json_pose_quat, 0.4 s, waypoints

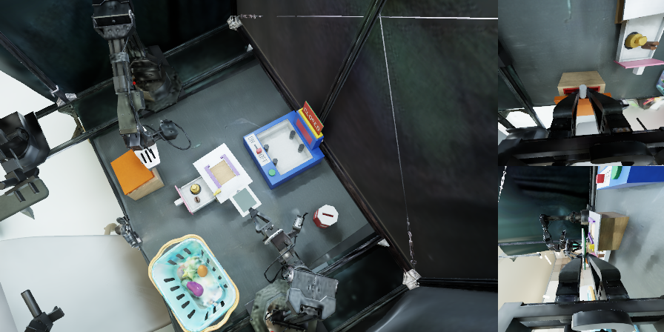R 69 -150 145, -9 100 -4, -1 -4 -100, 5. L -131 173 134, 0 -2 -100, -1 -100 2, 14. Camera -33 -301 1193, 15 26 -95, 86 -50 0
{"right": {"position": [0.069, -0.150, 0.145], "rotation": [0.694, -0.719, -0.027, 0.035], "gripper": 0.005}, "left": {"position": [-0.131, 0.173, 0.134], "rotation": [0.011, 1.000, -0.004, -0.001], "gripper": 0.014}}

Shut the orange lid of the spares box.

{"right": {"position": [0.069, -0.150, 0.146], "gripper": 0.000}, "left": {"position": [-0.127, 0.175, 0.109], "rotation": [-0.002, 1.000, -0.002, 0.002], "gripper": 0.011}}
